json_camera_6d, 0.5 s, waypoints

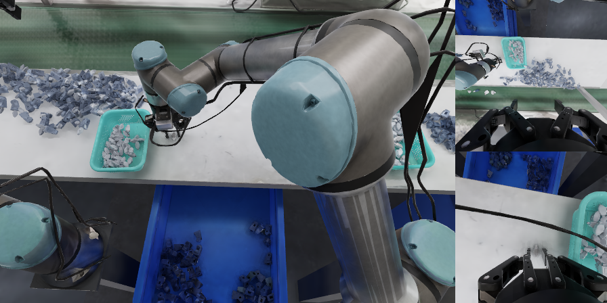R -173 -59 884, 0 51 86, -99 12 -7, 30. L -449 -267 539, 1 4 100, -100 -2 1, 87. Camera 750, -1 -51 -86
{"right": {"position": [-0.173, -0.059, 0.884], "rotation": [0.135, 0.852, -0.505, -0.991, 0.118, -0.066], "gripper": 0.030}, "left": {"position": [-0.449, -0.267, 0.539], "rotation": [-0.017, 0.999, -0.043, -1.000, -0.017, 0.011], "gripper": 0.087}}

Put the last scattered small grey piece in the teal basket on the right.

{"right": {"position": [-0.173, -0.055, 0.890], "rotation": [0.138, 0.851, -0.507, -0.990, 0.121, -0.067], "gripper": 0.000}, "left": {"position": [-0.449, -0.267, 0.539], "rotation": [-0.017, 0.999, -0.043, -1.000, -0.017, 0.011], "gripper": 0.088}}
